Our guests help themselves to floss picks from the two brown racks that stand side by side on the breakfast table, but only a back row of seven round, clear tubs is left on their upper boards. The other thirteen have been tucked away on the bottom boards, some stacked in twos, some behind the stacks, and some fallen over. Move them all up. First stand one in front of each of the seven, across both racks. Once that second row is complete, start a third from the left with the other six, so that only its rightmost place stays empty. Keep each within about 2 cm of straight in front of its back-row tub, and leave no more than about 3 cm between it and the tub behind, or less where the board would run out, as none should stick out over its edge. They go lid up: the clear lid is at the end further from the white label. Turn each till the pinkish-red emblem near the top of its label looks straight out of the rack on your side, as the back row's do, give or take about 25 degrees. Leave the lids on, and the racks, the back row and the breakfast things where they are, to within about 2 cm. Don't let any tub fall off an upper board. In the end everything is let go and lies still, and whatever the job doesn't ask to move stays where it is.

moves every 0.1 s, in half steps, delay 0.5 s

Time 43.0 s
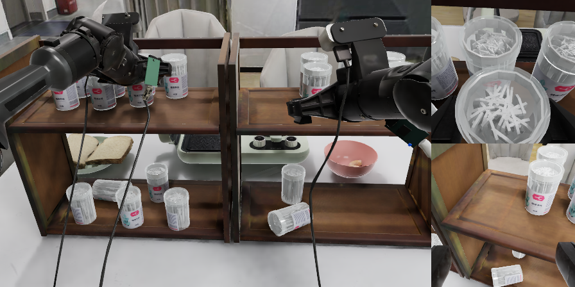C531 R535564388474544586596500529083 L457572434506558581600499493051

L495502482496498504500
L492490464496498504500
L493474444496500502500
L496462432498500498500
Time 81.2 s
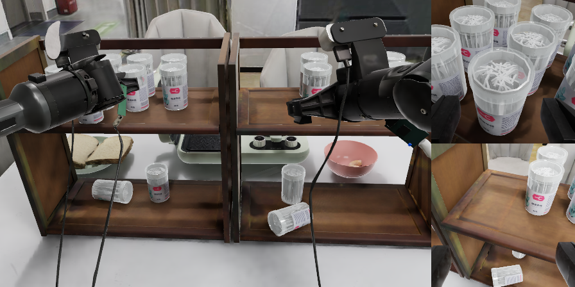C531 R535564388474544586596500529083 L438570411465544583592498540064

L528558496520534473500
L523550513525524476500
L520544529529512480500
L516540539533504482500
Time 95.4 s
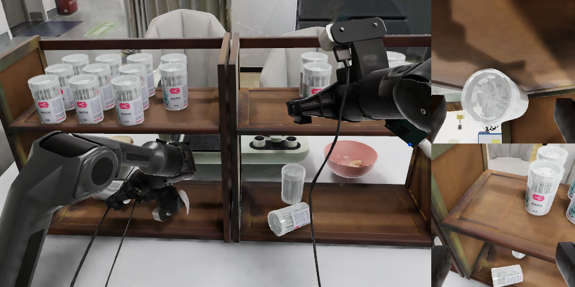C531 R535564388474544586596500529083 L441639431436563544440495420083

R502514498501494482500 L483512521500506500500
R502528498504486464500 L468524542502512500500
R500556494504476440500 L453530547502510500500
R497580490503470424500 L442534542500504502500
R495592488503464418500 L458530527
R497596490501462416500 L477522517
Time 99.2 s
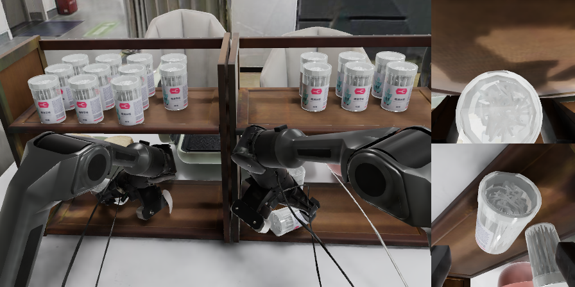C531 R531634410537584540436492576083 L432643438437563546438496422054

R503524514500500502500 L500488498506494498490
R506548526502500504500 L500476496514490495490
R512564525500500502500 L505466488533478488490
R521570521498502500500 L513458481551472481490
R519550515 L520452473565466476490
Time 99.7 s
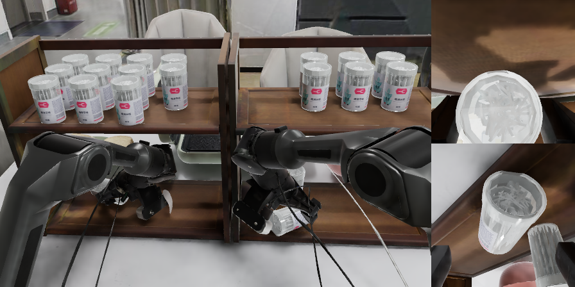C531 R531634409538584540436493576083 L432643438437563546438496422054

R511530511 L530450468572466472490
R502516508 L530450462574464468490
R498510504 L528452460574464466490
R500508504 L526458462568462462490
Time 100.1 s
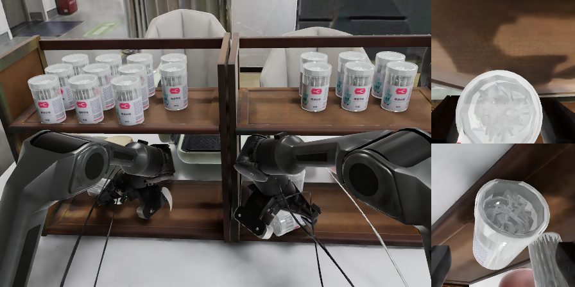C531 R532639411538584540436492576083 L431642437437562546443502418054

R500508502 L524464465564460458490
R500508502 L522468467559460452490
R500508502 L520470467559458450490
R500508502498500500460 L520476467555456447490
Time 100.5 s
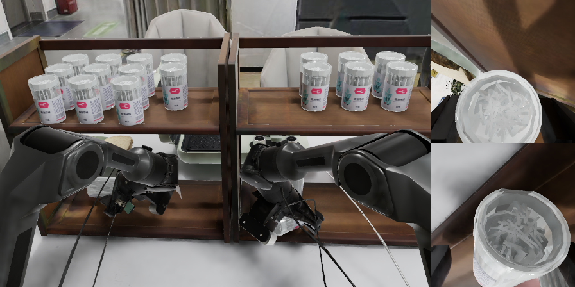C531 R534644413538584539437493577083 L434635431435552555466545417054

R500506502498500500460 L520484467553454445490
R500502502500500500472 L522494469549454443490
R498498502500500500488 L522502471547452443490
R498498502500500500488 L525512476540452439490
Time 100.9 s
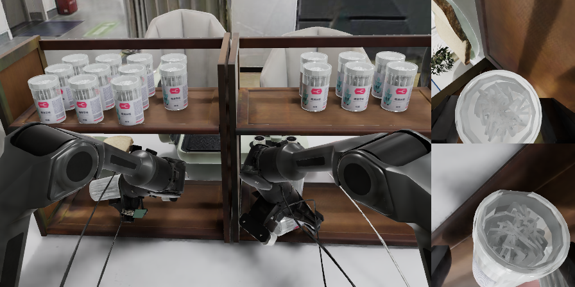C531 R534644413538584539437493577083 L438629426435549558498576435054

R498498502500500500488 L525520482536454438490
L527524490530458434490
L532524498528462430490
L530522502524466430490
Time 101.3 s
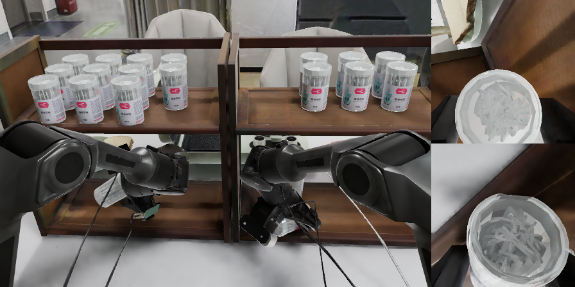C531 R535645413538584539437493577053 L441627421437553557538585463054

L524520505522466435490
L518518505518470441490
L514520503515472447490
L510516503510478459490
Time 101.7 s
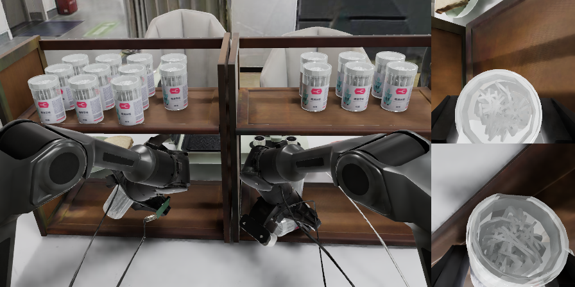C531 R534645413538584539436493577053 L444630418443563553571570493054

L506514504506484470490
L508510504503492482490
L512508505501498488490
L514508505502502492490
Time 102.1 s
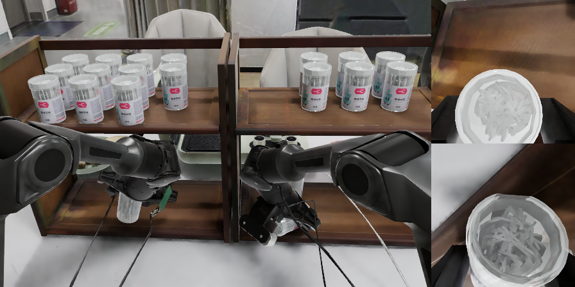C531 R534645413538584539436493577053 L446632418456574551589542517054

L514508505502502494490
L514508505502502494490
L514506507
L512506505
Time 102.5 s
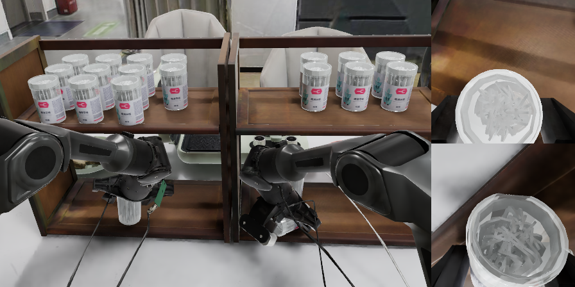C531 R534645413538584539437494577053 L445633417461577550592529527054

L510506503
L506504504
L504504502
L504502502
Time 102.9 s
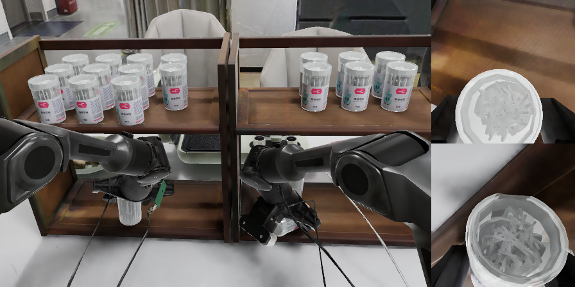C531 R534645413539584539437494577053 L445633417462578550592527528054

L504500502
hold
hold
hold
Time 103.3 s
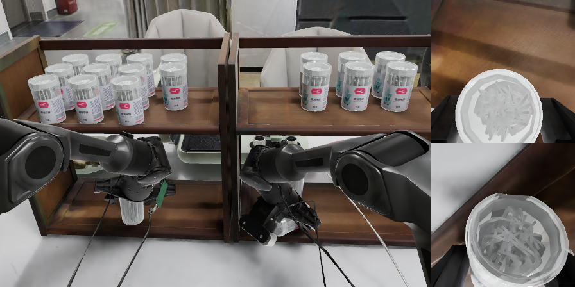C531 R534645413539584539437494577053 L446633418463578550593526527054

hold
R494488502504500508490 L500500500500500494490
R490478507511500513490 L500502500501500486490
R487470511522502527490 L500506500501502486490
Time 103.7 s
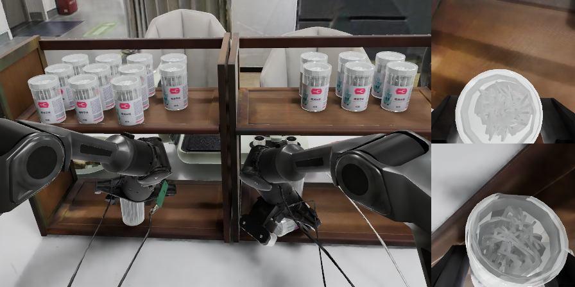C531 R534645413539584539437494577053 L447634418463578550593526527054

R487470513528504538490 L496510498501502490490
R491470511533506548490 L494510496
R492468508533506552490 L496508496
R492468506533508554490 L496504498502500500531
R490468505531508556490 L496502498500500500531
R490472503528508558490 L496502498500502500520
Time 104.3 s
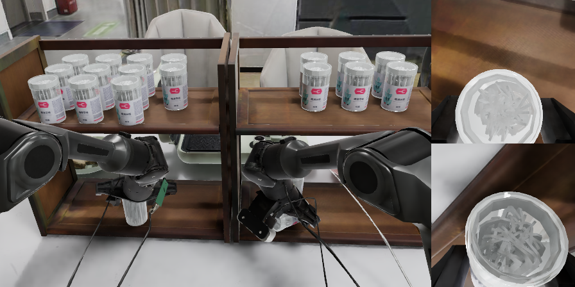C531 R533642414532584544438484577053 L447635418468580551594520527054

R488476503524510561490 L496502496
R484478501520510565490 L506502502505498482500
R480480501516510569490 L517500509510492463500
R478480497509512582490 L525494513514512463500
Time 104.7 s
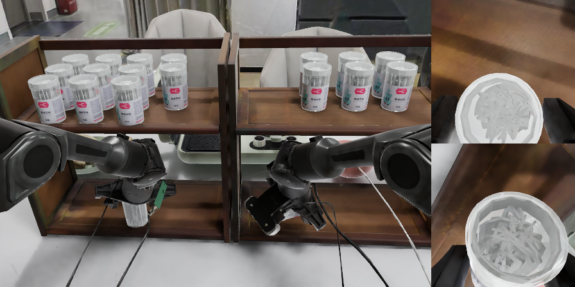C531 R534637414517582555448460575053 L447636418470581551594518528062

R476482493502514592490 L527490512516534471500
R477486491492514599490 L528492504519564485500
R477488489482514603490 L530490502522584497500
R481498485470510600490 L530490496524590499500
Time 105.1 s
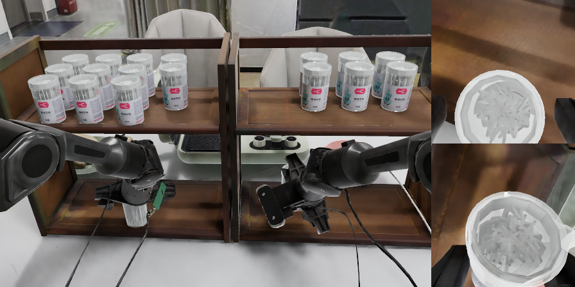C531 R535633414497575566471436571053 L448636418473581552595514528082

R483506481462508596490 L532490492524590497500
R487520485457506587490 L527490488524588493500
R489528487455502579490 L527490486521588489500
R490526495458500569490 L523486485521588485500
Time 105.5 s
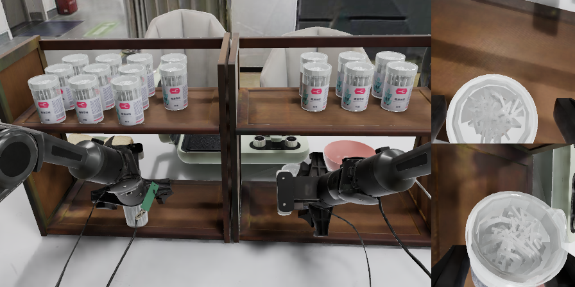C531 R536631414474567569508430571052 L450636419495579561600499510082

R490520501462498562490 L521488485521584479500
R492514506469500552490 L515490489519578475500
R497512510477502543490 L512484499520570469500
R490498509484502535490 L501486514516550469500
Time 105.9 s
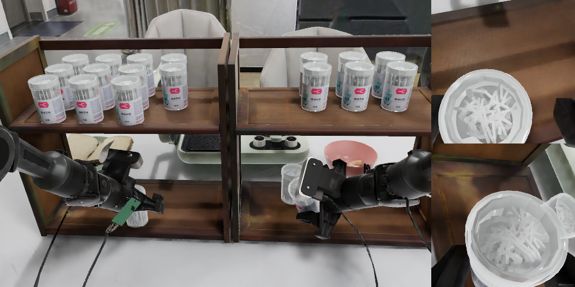C531 R537633412451563560537453580052 L452637418526572564592501461082

R484486505492502529490 L493490524512530471500
R480484503495502524490 L499484522510518473487
R478482501495504524490 L509476517508512473487
R478482501495504524490 L517470513509508475493
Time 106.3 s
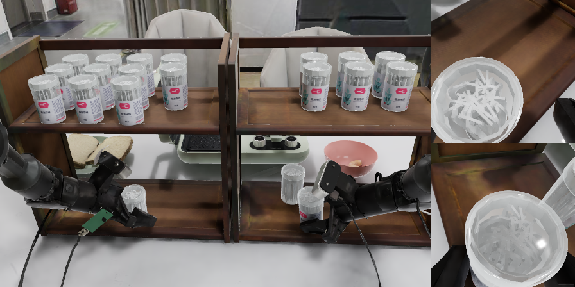C531 R540640412438562548545478587052 L452638416558565549563502423082

R478482501495504524490 L519468511507502478500
R480482501497502520490 L517466511505498480500
R486484503499502516490 L517466511505496480500
R490488501501500510490 L515468511505496480500
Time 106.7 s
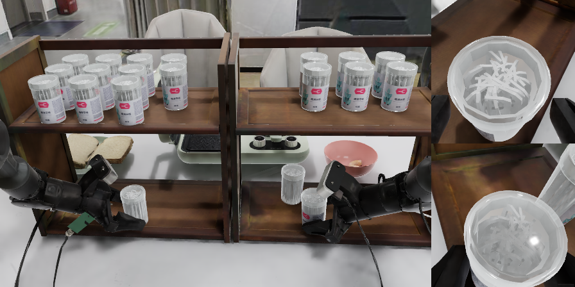C531 R541642413436562546545482587052 L449641417570560539548501412076

R494492500 L513470513503496482500
R498496500 L509478512503496486471
L505484510502496492471
L502492506502496496485
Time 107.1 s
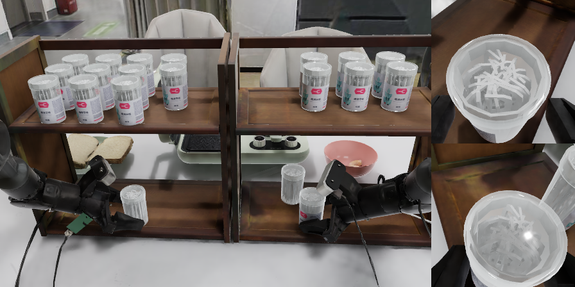C531 R539641413432558545547487587052 L449641417573558536543501410070

L502496502500498498492
L502498500500500498492
L502500498500500500492
hold
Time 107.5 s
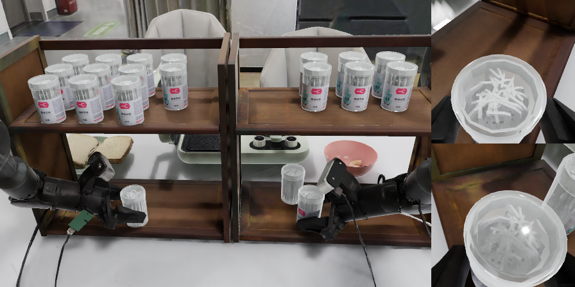C531 R539640413431556546548489587052 L451638418576553537544500410052

hold
L496484506504492498490
L493470516508482498490
L489452521514460493490
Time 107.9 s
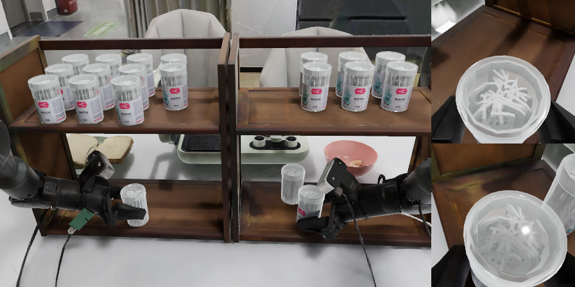C531 R539640413431556546548489587052 L451637419577551538545500411049

L483444523519442491490
L481450517519432489490
L487458511519432487490
L488472505515436489490
L488482501513442491490
L490490499508446496490
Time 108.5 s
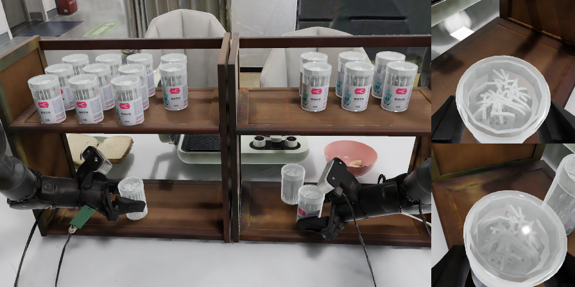C531 R539640413431556546548489587052 L450632421572547551557501418049

L494494496506450498490
L498496496502454500490
L502496494500456502490
L506494494498458500490
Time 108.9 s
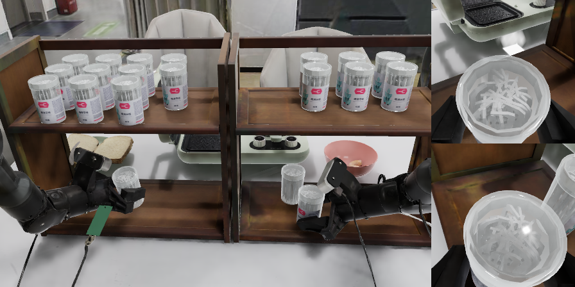C531 R539640413431556546548489587052 L447627422549537579584502446048

L508494494496458500490
L508494496494458498490
L512490499494460498490
L514494501494458498490
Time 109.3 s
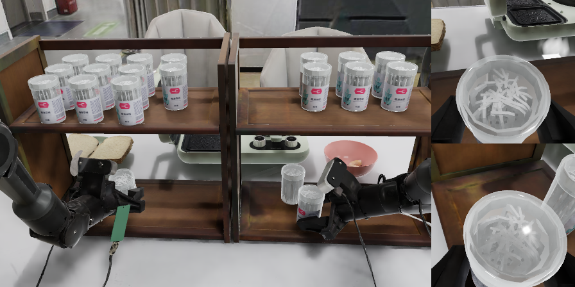C531 R539640413431556546548489587052 L445628421522537590597501476048

L516502501492458500490
L518516501490458503490
L518522503488460505490
L525518511492474504490
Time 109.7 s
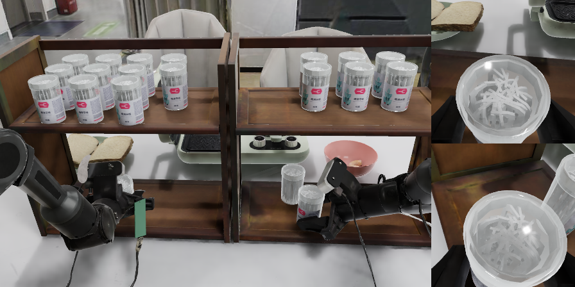C531 R539640413431556546548489587052 L443629418495542591600499506048

L533510520496488504490
L529498522502502506490
L525490523505510510490
L521484521507514510490
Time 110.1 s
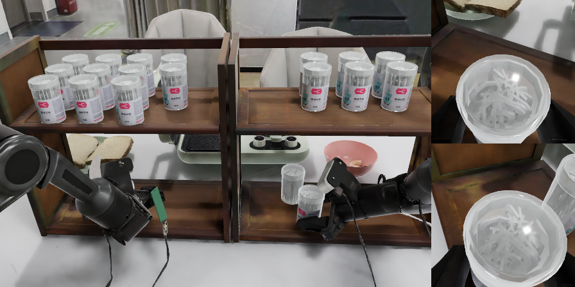C531 R539640413431556546548489587052 L443632417470550582593496536048

L523482521507516510490
L523482521507516510490
L523482521507518510490
L519484519507516510490
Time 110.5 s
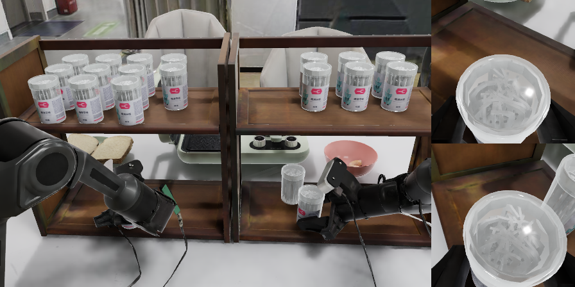C531 R539640413431556546548489587052 L445636416459555573586497551048

L515486517506514508490
L513490513504510506490
L506492508502506504490
L504496504
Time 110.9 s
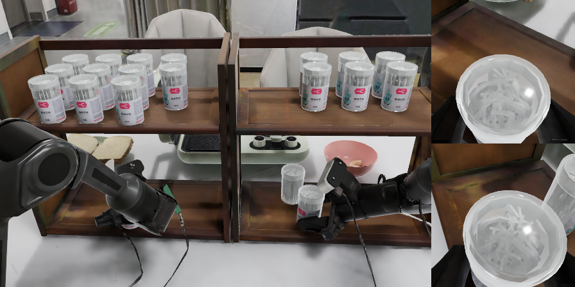C531 R539640413431556546548489587052 L445636416459554573586498551048

hold
hold
hold
hold
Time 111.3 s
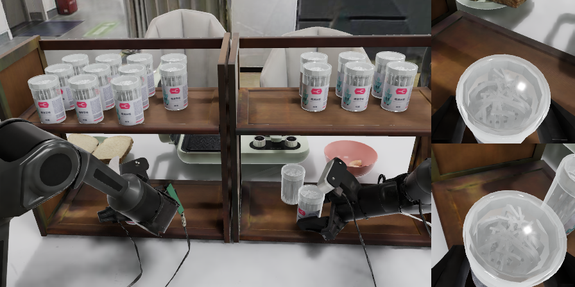C531 R539640413431556546548489587052 L447635418461552576589499546048

R500506500 L498504500500492500490
R500514500 L496510502502484498490
R500516500 L494516500500482498490
R500514502 L492520496500486498490
R500508502500502500533 L494516494500490498490
R500504502500502500533 L496514496500494498490
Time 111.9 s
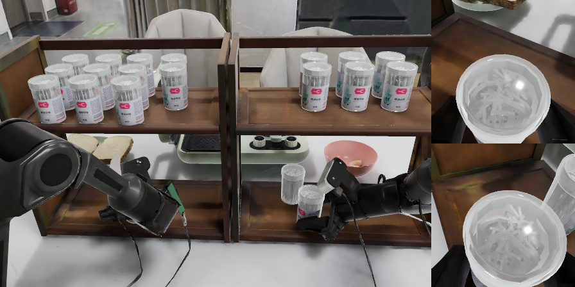C531 R539640413431556546548489587052 L448634419461551577589500545048

R500502500500502500522 L496508496500494498536
L496504496500496496536
L496502496500496496524
L496502496500496496505
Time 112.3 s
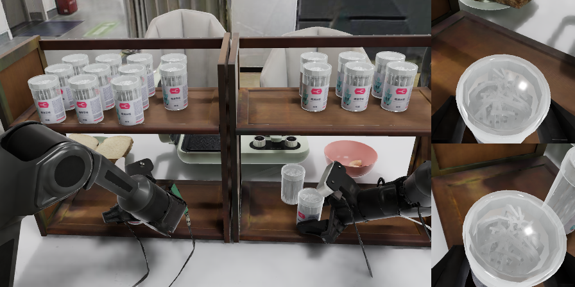C531 R539642413430556545548489587057 L447636420457550575587501550048

R500504498 L496502496
R500504498 L496502496
R500504498 L496502496
R500498504495516514500 L498502496
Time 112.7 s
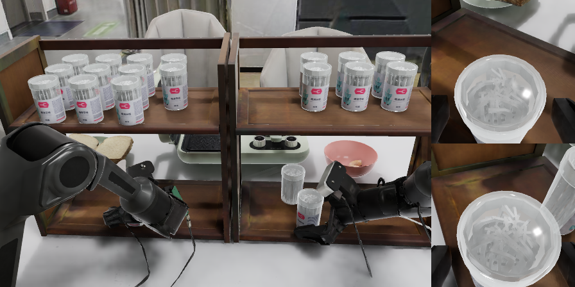C531 R539642413430556546548489587083 L447637420456550574586501551080

R503490514492530531500
R509488517500546532500 L506494506510514501500
R517486519510556527500 L517486513520528503500
R517486513513560519500 L525486513524546505500
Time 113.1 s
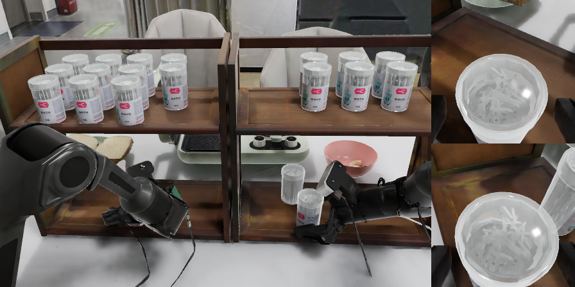C531 R539642414431555546548488587083 L447638419456550574586500551083

R515480511515562511500 L529490510524560505500
R512478507512558507500 L526494504518566505500
R510478503510556507500 L520496499514564505500
R508478502510554505500 L516496497510560503500
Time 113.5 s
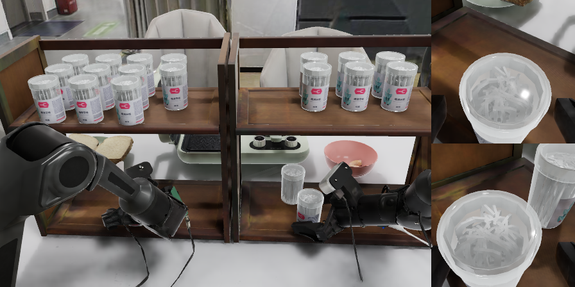C531 R540642415434549558565498576083 L447637419457549576587498550083

R504476502510552503500 L514494495508558504500
R504474502510550501500 L510492495508556504500
R502474502510550499500 L508488496508554502500
R500474502508550498500 L506488496508554500500
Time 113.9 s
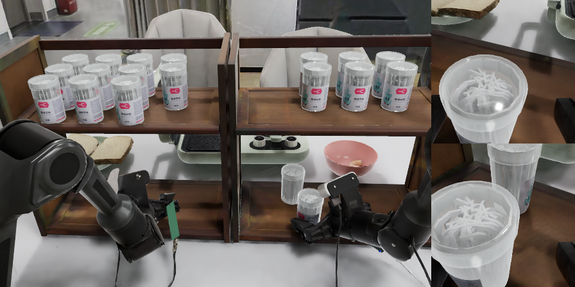C531 R544642416458544579588501547083 L451637420483539591598497519083

R498474502508548498500 L504488494508552498500
R496470506508548498500 L504488494506552498500
R494470508506548496500 L504490494504552498500
R490472509502548496500 L500492496500552496500
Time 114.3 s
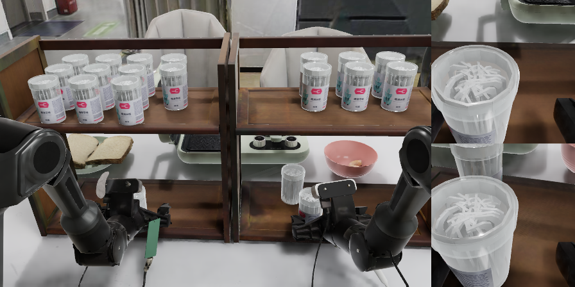C531 R546643414486544589599501515083 L453639419514539591599499485083

R488474509498548496500 L498494500500554496500
R481470517500536500500 L494494502498552498500
R473466524502524502500 L492494504496552500500
R477468525504514500486 L489488515498538502500
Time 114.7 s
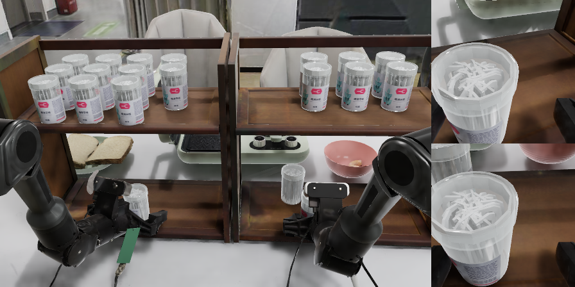C531 R548642412514546588599500484083 L454639417542539582589499454083

R485472523502508496486 L483484525502526502500
R489476521504502494493 L487486523500516500486
R489476521506494492500 L491488519498512498486
R487476521508490492500 L495490514498504494493
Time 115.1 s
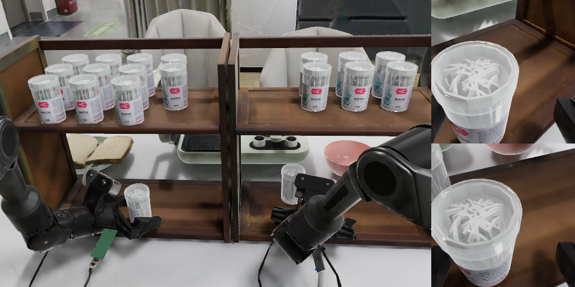C531 R547641411538551577590501456083 L454639416566541563569499428083

R487476523509488489500 L497490514500498492500
R487476523510488491500 L495490518501492490500
R485474525510488491500 L495490518501490490500
R487478523510488491471 L493490518501490490500
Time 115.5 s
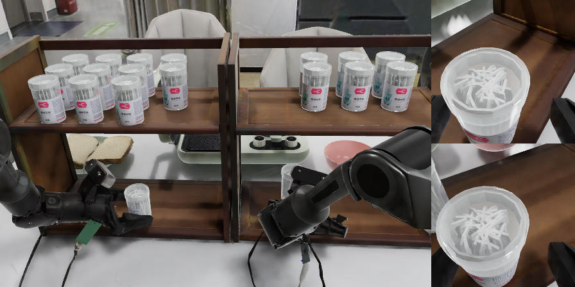C531 R546641411544555571584502446070 L453638417575545548553502415073

R489482517508488492471 L493488520501488490500
R493488510506492496485 L495488518502490492500
R496492506504496498492 L495490516502492494500
R500496502502500500492 L497494510502494496500
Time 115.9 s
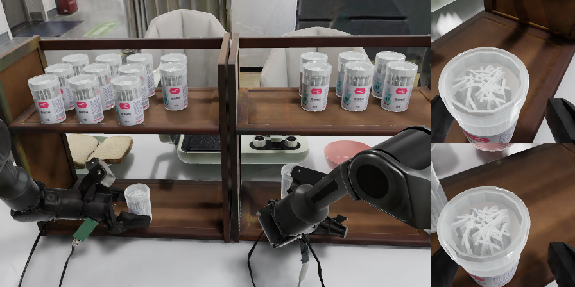C531 R546640411545554571584502446070 L453638416577547543548501412069

R500498500500500500492 L498498504
L500498502500500500471
L502500498500500500471
L502502498500500500485
